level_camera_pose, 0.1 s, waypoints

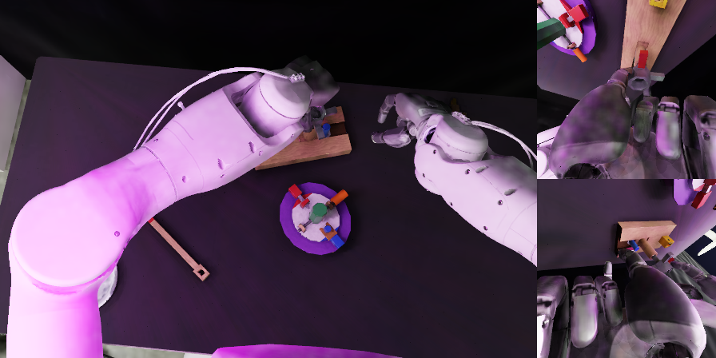R 218 856 332, -34 94 5, -41 -10 -91, 25, tips -46 -78 198, -43 -111 198, -24 -78 97, -4 -79 90, 16 -86 80. L 83 810 343, -1 100 1, 43 -1 90, 35, tips -45 79 195, -45 125 196, -24 82 99, -5 83 92, 16 87 82. Camera 953, 0 97 26, 100 0 0
R554714333466594505459490409025t500500500i500500500m500500500r500500500l500500500 L521703336499600501543499590035t500500500i500500500m500500500r500500500l500500500

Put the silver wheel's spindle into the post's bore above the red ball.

R555714333466594505459490409027t500499500i500501500 L521703336500600501543499590000
